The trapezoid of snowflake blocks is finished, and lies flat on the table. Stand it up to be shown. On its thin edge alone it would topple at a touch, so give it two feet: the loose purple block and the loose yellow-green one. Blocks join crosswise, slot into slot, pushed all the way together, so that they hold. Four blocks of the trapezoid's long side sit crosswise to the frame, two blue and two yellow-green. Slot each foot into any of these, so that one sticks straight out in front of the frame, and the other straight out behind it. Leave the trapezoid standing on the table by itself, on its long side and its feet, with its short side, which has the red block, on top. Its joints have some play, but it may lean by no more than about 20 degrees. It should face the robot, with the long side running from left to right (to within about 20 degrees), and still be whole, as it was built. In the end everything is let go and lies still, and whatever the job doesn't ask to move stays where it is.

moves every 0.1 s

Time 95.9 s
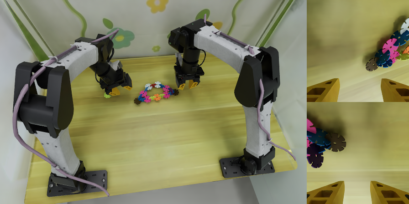C563 R539666355506596473599498517027 L474669350543590493589459522045

L477493512489481503500
L478494513489481503500
L479495512490481503500
L480496511490481503500
L481497510489481504500
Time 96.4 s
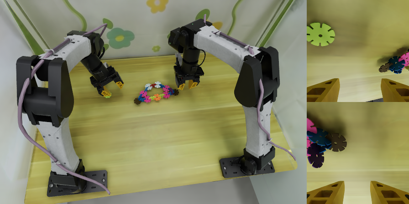C563 R539666355506596473599498517027 L465670350539590482583474549045

L483497511488480504500
L484498511489481504500
L489497511494485503500
L491497510495486503500
L492496509494486503500
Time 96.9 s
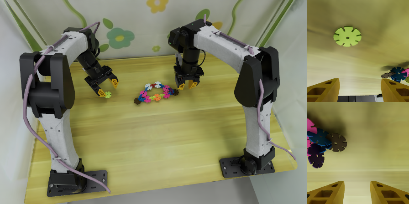C563 R539667355506596473599499517027 L460671351538589473573489568045

L492496509494486502500
L492499510495487502500
L493500509496489502500
L494501509496489502500
L495499508499492501500
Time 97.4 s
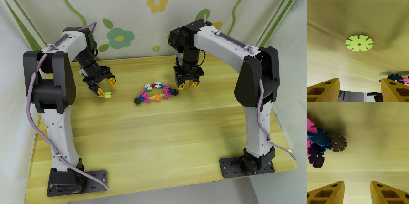C563 R539667355506596473599499517027 L458673351538586467564501577045

L497497508501494501500
L498494508503496500500
L499494508503497500500
L499494508504497499500
L499494508504498499500
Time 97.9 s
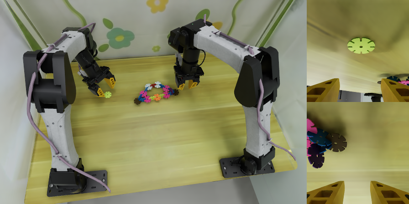C563 R539667355506596473599499517027 L457674351538586467562502579045

L499495507503498499500
L499495506503499499500
L500496504
L501497502
L501497502
L501497502
L501497502
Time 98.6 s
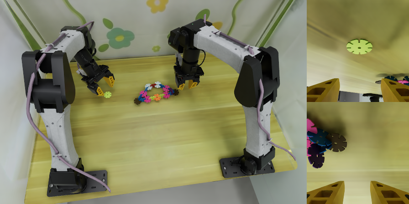C563 R539667355506596473599499517027 L456673352539587469561501579045

L501498501
L501498501
L501498500
L501498500
hold
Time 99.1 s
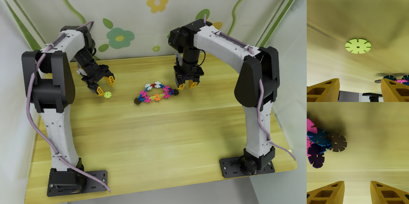C563 R539667355506596473599499517027 L457673353539587470560501580045

hold
R491500502501497500500 L499504500
R481499504501494500500 L498509501
R474501505501491500500 L497514499
R475504503500490499500 L496519496
R481506503499489498500 L497522493497500500500
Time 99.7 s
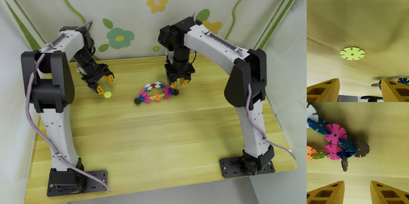C563 R529666357506597476597500525027 L456675355540588474560497580045

R485506504500489498500 L498523490495500500500
R489511504500492498500 L499521489494500501500
R493515503500494498500 L499520489494501500500
R498515502499496497500 L499519489494501500500
R501515502498497497500 L499519489493501500500
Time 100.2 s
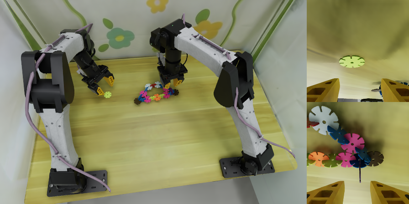C563 R524669358508597477594500533027 L455677356540588475560495580045

R502513502497498497500 L500520489493500500500
R503513501497499497500 L500521489493500501500
R503513500497499497500 L500521488493500501500
R504512499496499497500 L500521487493500500500
R504512499495499497500 L500521487493501500500
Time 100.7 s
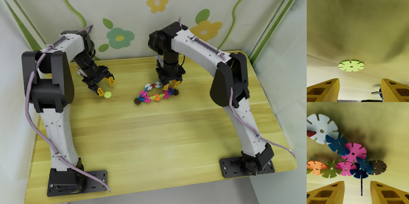C563 R523673358509596475594500534027 L455678356540589476560495580045

R504510499496499498500 L500519488492501500500
R504507499497500498500 L500518488493500501500
R505504499 L500518489493500501500
R505504500 L500516489493500500500
R505504500 L500516488493501500500
